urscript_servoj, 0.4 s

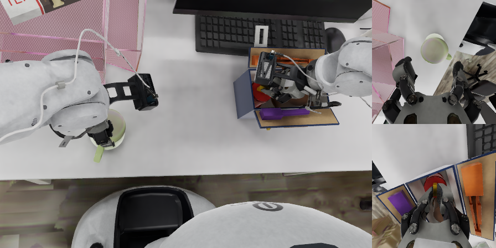R joints -139 59 104 -101 -2 -21 8, 406 -214 104, 11 36 -93, 96 -29 0, 9. L joints -20 -33 36 -122 14 -9 -53, 308 192 136, 4 -17 -98, -97 -26 0, 92. Camera 151 189 851, 20 -24 -95, -4 -97 24
servoj([-2.4341, 1.0274, 1.8131, -1.7588, -0.0371, -0.3594, 0.1338]) # right
rq_move(236) # right
servoj([-0.3427, -0.5759, 0.6232, -2.1346, 0.2378, -0.1645, -0.9163]) # left
rq_move(60) # left

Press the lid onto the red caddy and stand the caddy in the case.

servoj([-2.4499, 1.0357, 1.8171, -1.7495, -0.0271, -0.3531, 0.1382]) # right
rq_move(201) # right
servoj([-0.3339, -0.5804, 0.6190, -2.1293, 0.2357, -0.1658, -0.8927]) # left
rq_move(59) # left
